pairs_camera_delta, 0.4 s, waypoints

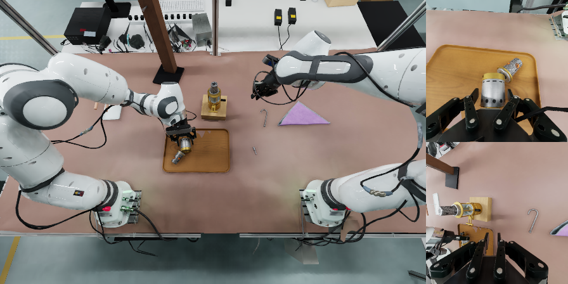R 213 -225 840, -39 33 86, 92 13 37, 23. L -156 12 962, 9 77 63, -99 14 -3, 74. Camera 935, -1 -35 -94

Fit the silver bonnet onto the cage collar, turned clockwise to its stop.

R: position x=+0 y=+0 z=+0 rotation rx=+0.1 ry=+0.0 rz=-0.1 grip=-1 | L: position x=+0 y=-2 z=+1 rotation rx=+0.1 ry=-0.5 rz=-0.1 grip=-6
